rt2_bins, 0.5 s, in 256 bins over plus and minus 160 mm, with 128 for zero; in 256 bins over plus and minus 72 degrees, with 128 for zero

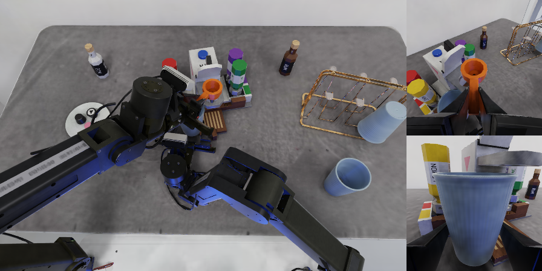R 386 49 51, 98 -18 -4, -18 -98 2, 68. L 341 20 234, 69 -53 -50, -61 -79 0, 14. Camera -1 -3 726, 46 2 -89, 2 -100 -1

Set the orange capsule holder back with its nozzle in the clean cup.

0 143 95 128 128 128 128 183 128 128 128 128 128 128 255
